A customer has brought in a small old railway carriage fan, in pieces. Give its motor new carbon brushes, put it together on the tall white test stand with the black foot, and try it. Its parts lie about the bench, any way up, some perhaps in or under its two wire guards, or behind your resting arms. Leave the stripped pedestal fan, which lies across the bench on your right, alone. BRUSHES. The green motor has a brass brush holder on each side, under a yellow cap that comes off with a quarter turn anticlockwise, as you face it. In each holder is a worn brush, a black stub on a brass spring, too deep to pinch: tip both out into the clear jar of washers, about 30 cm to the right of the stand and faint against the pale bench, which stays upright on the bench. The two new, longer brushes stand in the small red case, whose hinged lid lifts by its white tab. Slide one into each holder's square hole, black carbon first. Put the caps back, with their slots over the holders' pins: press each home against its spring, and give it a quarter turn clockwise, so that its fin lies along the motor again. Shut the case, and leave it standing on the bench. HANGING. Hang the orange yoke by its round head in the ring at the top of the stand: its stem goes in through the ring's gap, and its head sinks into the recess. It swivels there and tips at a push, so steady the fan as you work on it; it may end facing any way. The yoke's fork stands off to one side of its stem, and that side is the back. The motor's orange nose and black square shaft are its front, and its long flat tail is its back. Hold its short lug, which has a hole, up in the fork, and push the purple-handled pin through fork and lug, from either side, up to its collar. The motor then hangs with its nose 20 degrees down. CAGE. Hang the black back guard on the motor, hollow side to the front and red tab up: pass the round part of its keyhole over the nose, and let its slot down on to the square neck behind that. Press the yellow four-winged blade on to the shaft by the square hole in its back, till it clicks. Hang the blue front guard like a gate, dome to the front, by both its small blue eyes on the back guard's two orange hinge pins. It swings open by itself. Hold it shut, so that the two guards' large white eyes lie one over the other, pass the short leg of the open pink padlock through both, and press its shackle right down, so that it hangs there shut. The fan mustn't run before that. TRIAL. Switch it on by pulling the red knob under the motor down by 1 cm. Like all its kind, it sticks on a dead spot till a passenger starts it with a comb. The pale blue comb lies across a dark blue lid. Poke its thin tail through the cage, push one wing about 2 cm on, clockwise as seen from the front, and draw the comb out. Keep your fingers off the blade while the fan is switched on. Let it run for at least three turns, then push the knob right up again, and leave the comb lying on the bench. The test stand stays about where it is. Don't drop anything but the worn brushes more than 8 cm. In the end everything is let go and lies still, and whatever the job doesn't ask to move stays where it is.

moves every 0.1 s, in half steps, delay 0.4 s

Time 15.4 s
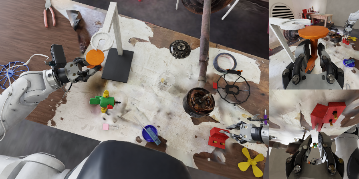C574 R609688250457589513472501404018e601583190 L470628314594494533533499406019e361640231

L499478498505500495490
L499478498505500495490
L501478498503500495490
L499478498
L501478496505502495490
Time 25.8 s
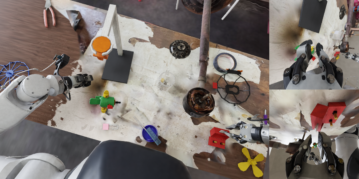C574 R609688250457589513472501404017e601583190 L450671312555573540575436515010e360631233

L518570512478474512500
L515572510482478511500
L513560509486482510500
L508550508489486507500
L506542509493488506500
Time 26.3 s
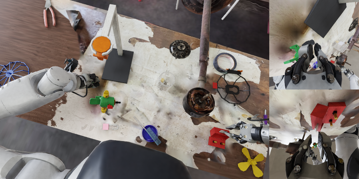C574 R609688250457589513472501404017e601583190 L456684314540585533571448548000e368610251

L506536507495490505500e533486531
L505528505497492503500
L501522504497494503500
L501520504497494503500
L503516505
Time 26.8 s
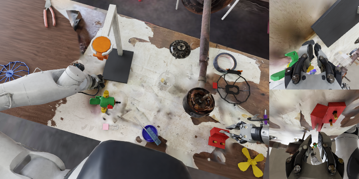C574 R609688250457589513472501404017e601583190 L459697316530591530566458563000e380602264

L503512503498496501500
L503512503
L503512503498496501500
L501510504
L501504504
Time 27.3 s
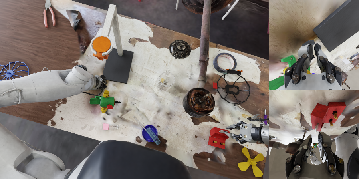C574 R609688250457589513472501404017e601583190 L460702317526592528563461567000e385601268

hold
hold
hold
L504506507
L506512513
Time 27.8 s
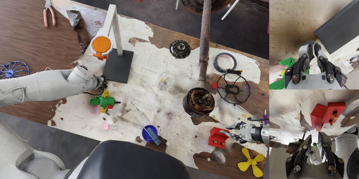C574 R609688250457589513472501404017e601583190 L460705318525593528562462569000e387602270

L502508514
L499502513
L499500511
L498500509
L498500509
L497500511
L497500513
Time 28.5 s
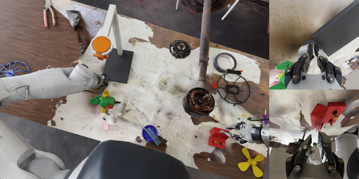C574 R609688250457589513472501404017e601583190 L461706321526592528561462569000e388602271

L496500518
L500500500500500500500
L500500500
L500502492
L500502492
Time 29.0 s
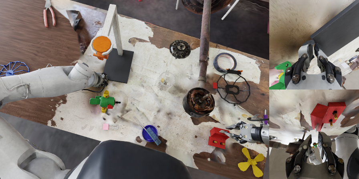C574 R609688250457589513472501404017e601583190 L461706322526593527562463569000e389602272

L500502494
hold
hold
L496480493
L494460485
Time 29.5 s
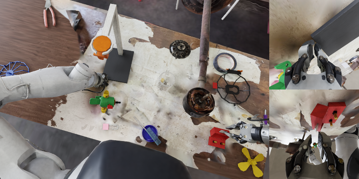C574 R609688250457589513472501404017e601583190 L461706321526593527562463569000e388602271

L491454482505508497500
L489460482509514494500
L478458473510522489500
L470448467515530486500
L467450468515530486514
L471454468514530484506e426586402
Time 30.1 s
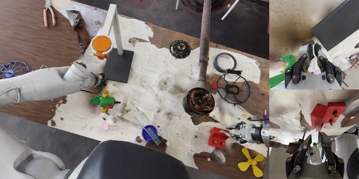C574 R609688250457589513472501404017e601583190 L459699318528592528564460566000e383602266

L470460475516528483505
L471464477516528483500
L476468480516528481505
L473472482516528481505
L468484482514528484506
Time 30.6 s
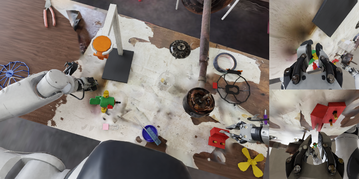C574 R609688250457589513472501404017e601583190 L451689311545584529575446539006e364616245

L466492482515528486500
L469498484515530488506
L471500485515530488500
L476504486513528488506
L479508485513528488500
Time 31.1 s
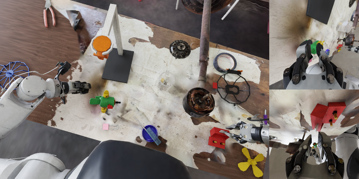C574 R609688250457589513472501404017e601583190 L444682305565572525573432507012e360641225

L485512483515530488506
L487516483515530488500
L495516483515530488505
L501516481513530486500
L509516479513530488500
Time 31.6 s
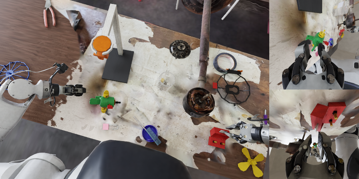C574 R609688250457589513472501404017e601583190 L439682301579560514562425476020e361645220

L511516480514526490500
L509510485509518494500
L508508490505514495500e497478519
L510506491505512497500e495476520
L508510492504510499500
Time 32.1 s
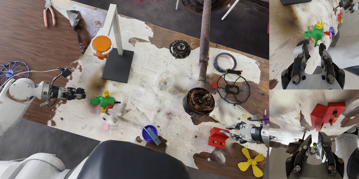C574 R609688250457589513472501404017e601583190 L439686296587549498542424450026e361644223

L508508490503508497500
L509506494505508497500
L509506494505510497500
L507504494503508497500
L504502499
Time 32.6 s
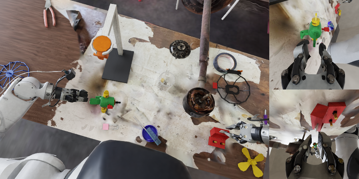C574 R609688250457589513472501404017e601583190 L442688293588546490532425441026e360641227

hold
hold
hold
hold
hold
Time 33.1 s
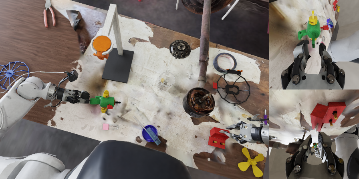C574 R609688250457589513472501404017e601583190 L444689292589544486526426438026e361641229

hold
L515508496
L527516493
L528516488
L523512492
L519510493
L517510493e503518497
L514508496e505520497
L514506496
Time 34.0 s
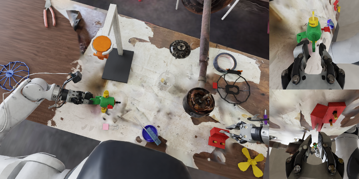C574 R609688250457589513472501404017e601583190 L448692291589544487526427437026e361641230

L513506494
L513506494
L510504497
L506502498501500502474
L502500499501500502474
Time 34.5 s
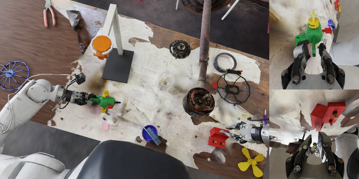C574 R609688250457589513472501404017e601583190 L452694290589544486527427437026e362644230

L501498498500500500487
L499500498500500500493
L502500499500500500493
L502500499500500500493
hold
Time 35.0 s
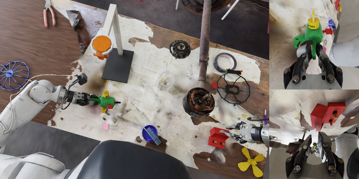C574 R609688250457589513472501404017e601583190 L453695289589544486527427437008e362644230

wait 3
R473468515512494505500 L500464500
R446436531522486511500 L499430498
R443430534522486511500e467464494 L510434497504502501493
R452440529519488507500e465462507 L517458495507502502493
R460450519516490506500 L521468494509504504493
R449440526519488509500 L544444493519506507493
R437426535523484510500e476478488 L568420490525508510493
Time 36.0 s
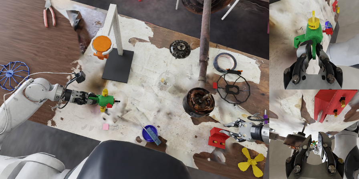C574 R602680254451585519478508403017e600581187 L453687289589545487527427437008e361641230

R434420538528482511500e473476491 L579404487532512510493
R435422536525482510500 L579410487532512512493
R435420536523484510505 L575408488530512513493
R433418536526482512505 L571410485528510513493
R433420536526482512500 L574418489533510516493
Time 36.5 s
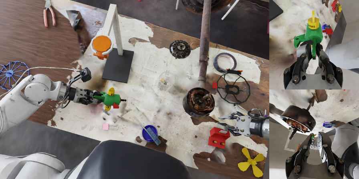C574 R588664262442577527488525404017e593575186 L464673288585552490529439427008e361634233

R433420536526484512500 L579426487535512515493e564344531
R460452521517490508500 L577456488533512514493
R487484506505496503500 L572484489531510515493
L559496488522508513493
L559492488522510511493
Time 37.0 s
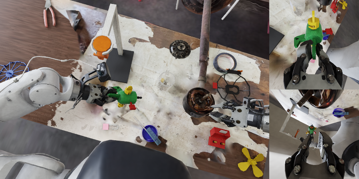C574 R571644271430563533498545411022e591572183 L484650285578563499528464411008e368604246

L566488493525508510493
L560486492523508508493
L560482490522508511493
L565474495523506510493
L564472493525508508493
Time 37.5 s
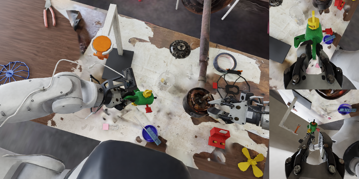C574 R568640273428560534500549413022e591572182 L502645283570570509523489403008e385579251

L566478493525508510493
L571480494528508511493
L562484494523508508493
L562496494523508508493
L567506495525508510493
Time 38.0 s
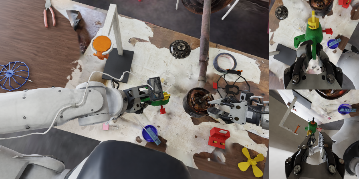C574 R568640273428560534500549413022e591572182 L517641281564574520517511402008e404567251

L564508491523508508493
L550512495519506507493
L540516495514504505493
L532516496511504503493e542504503
L527512499509504502493
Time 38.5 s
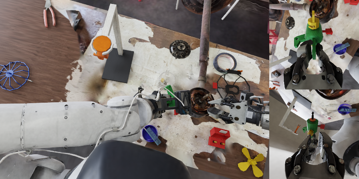C574 R568640273428560534500549413022e591572182 L533640279559574532508534406009e425560248

L522508498507502502493
L518506499506502500493
L516504500504502501493
L515502500504500501493
L515502500
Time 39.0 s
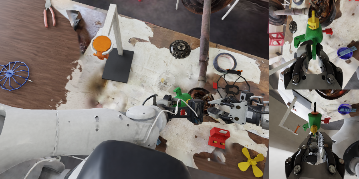C574 R568640273428560534500549413022e591572182 L541645277557573538503544410009e437559247

L515504500504502501493
L513502501
L509498502
L505494503
L505494503
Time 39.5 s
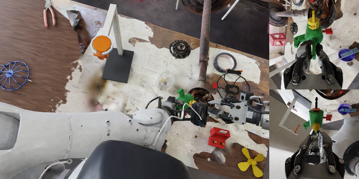C574 R568640273428560534500549413022e591572182 L544647277556573540501547412009e442560246

L504494501
L502494501
L502496501
L502496501
L503496503
L503496503
L503494503
L502494501
L503496503
L503496503
R490512501 L503496503
R480522503 L502494501
R474528503 L502494501
R473528501498500501500 L503496503
R480520501 L503496503
R486512504 L502496501
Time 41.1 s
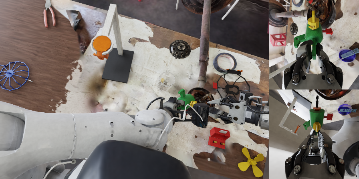C574 R567641273428560534500549413022e591573183 L545648277556573540500548412009e443560246

R489510505 L502496501
R486510504 L502496501
R490508503500500500479 L502496501
R496504501500500500479 L502496501
R500502500500500500491 L502496501
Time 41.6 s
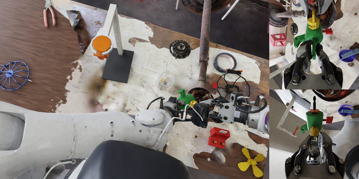C574 R562646274427560534500549413022e591573184 L545647277556573540500548412009e443560246

L502496501
hold
hold
R500502500531472485497
R500502500565446470497
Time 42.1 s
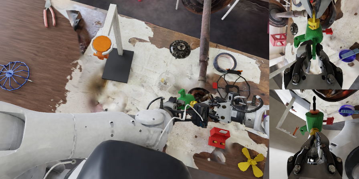C574 R561647275427560534500549413004e592573185 L545647277556573540500548412009e443560246

R498498499572438468497
R498498499574438468497
R498498501574438468497e536538478
R498498501574438468497e536540480
R498496501574438468497
R498496499572438468497
R507490496540466481497
